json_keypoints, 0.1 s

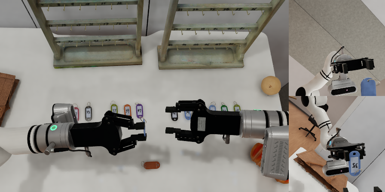R 309 -82 313, 11 97 -19, 77 4 64, 43. L 279 -14 339, 0 -98 21, 71 15 69, 21. Camera 151 3 866, 36 -5 -93, -2 -100 4
{"right": {"points": [295.9, -198.8, 335.9, 285.5, -83.1, 292.4, 333.4, -80.6, 332.7]}, "left": {"points": [278.9, 103.6, 314.1, 292.9, -10.8, 353.3, 264.2, -16.7, 325.1]}}

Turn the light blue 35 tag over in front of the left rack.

{"right": {"points": [291.3, -191.8, 343.2, 282.1, -77.4, 295.9, 330.1, -74.1, 336.8]}, "left": {"points": [278.8, 103.8, 314.1, 291.2, -10.9, 351.6, 266.1, -16.2, 326.9]}}
